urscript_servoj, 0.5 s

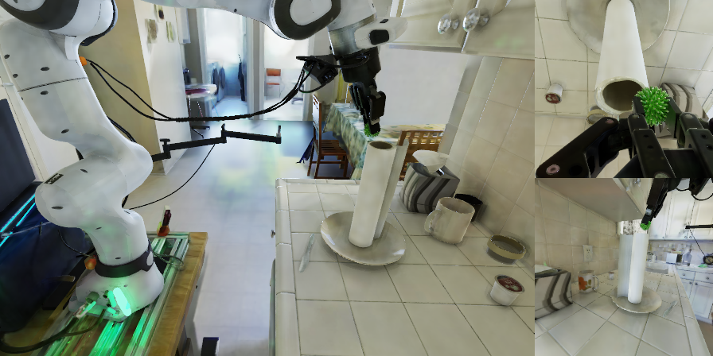R joints -13 -14 18 -116 7 126 -1, 581 81 320, 38 6 -93, -9 100 3, 26. Camera 341 -504 490, 1 89 -46, 100 -1 1
servoj([-0.2182, -0.2443, 0.3179, -2.0318, 0.1195, 2.1992, -0.0169])
rq_move(180)

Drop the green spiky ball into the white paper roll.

servoj([-0.2417, -0.1859, 0.3100, -1.9784, 0.0729, 2.1984, -0.0210])
rq_move(254)
